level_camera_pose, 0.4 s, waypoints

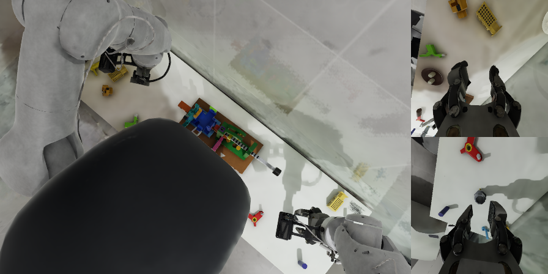R 283 908 -90, -25 97 6, 21 -1 98, 35. L -209 902 372, -30 95 4, 12 0 99, 45. Camera 994, 0 98 18, 100 0 0
R571727228475597506521499598035 L448725343470595504512500599045

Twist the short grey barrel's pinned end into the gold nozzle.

R571728227474597505520500598036 L422732338456590497491500600047
